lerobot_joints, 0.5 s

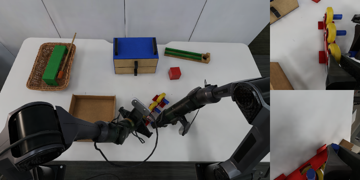R joints 14 112 -39 62 46 97, 196 -108 44, -23 62 -75, -58 53 62, 15. L joints -65 114 -44 -43 -21 25, 224 -47 60, 48 -45 -75, -68 -73 0, 18. Camera 0 10 733, 47 -4 -88, -2 -100 3
{"right_j1.pos": 13.6, "right_j2.pos": 112.4, "right_j3.pos": -38.7, "right_j4.pos": 62.0, "right_j5.pos": 45.8, "right_j6.pos": 96.8, "right_grip.pos": 16, "left_j1.pos": -64.8, "left_j2.pos": 114.3, "left_j3.pos": -44.1, "left_j4.pos": -43.0, "left_j5.pos": -21.3, "left_j6.pos": 25.3, "left_grip.pos": 18}

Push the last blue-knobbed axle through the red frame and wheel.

{"right_j1.pos": 15.2, "right_j2.pos": 113.3, "right_j3.pos": -41.0, "right_j4.pos": 62.4, "right_j5.pos": 45.6, "right_j6.pos": 99.2, "right_grip.pos": 0, "left_j1.pos": -64.4, "left_j2.pos": 114.0, "left_j3.pos": -43.6, "left_j4.pos": -39.5, "left_j5.pos": -21.5, "left_j6.pos": 22.5, "left_grip.pos": 0}
